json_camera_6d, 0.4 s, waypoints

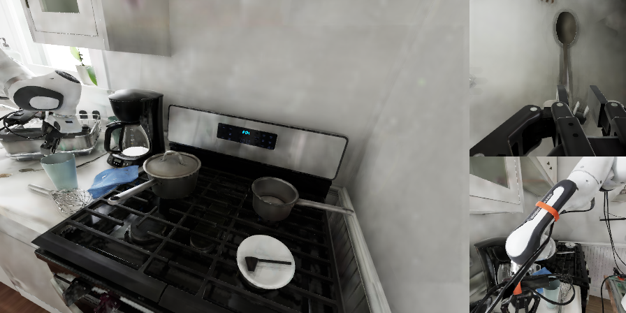R -739 -5 756, -53 77 36, -29 -56 77, 26. Camera 480, 11 -89 -44
{"arm": {"position": [-0.739, -0.005, 0.756], "rotation": [-0.796, -0.309, -0.520, -0.286, -0.565, 0.774], "gripper": 0.026}}

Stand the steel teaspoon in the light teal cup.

{"arm": {"position": [-0.766, 0.050, 0.782], "rotation": [-0.788, -0.302, -0.537, -0.381, -0.447, 0.809], "gripper": 0.026}}
